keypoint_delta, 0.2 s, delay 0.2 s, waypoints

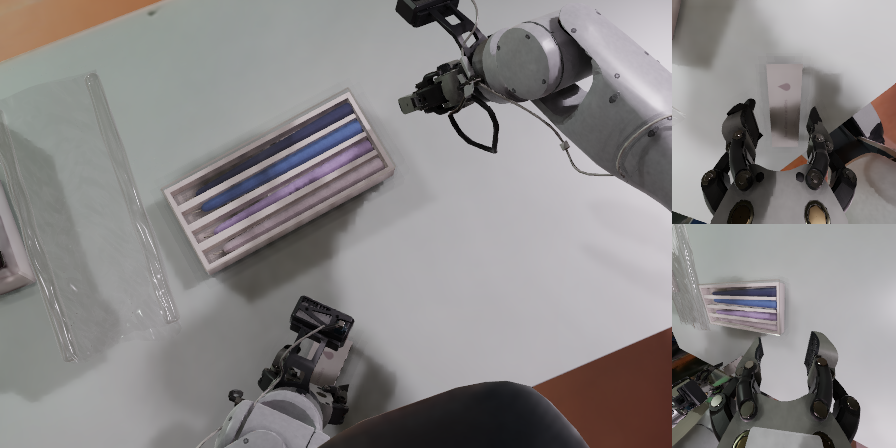R 110 1150 405, -47 87 11, 80 37 47, 61. L -27 1234 64, 15 93 35, 91 0 -41, 66. Camera 1288, 0 98 21, 100 0 0

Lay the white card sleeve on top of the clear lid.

R500500499504502503497499499 L500514499496500499504500497
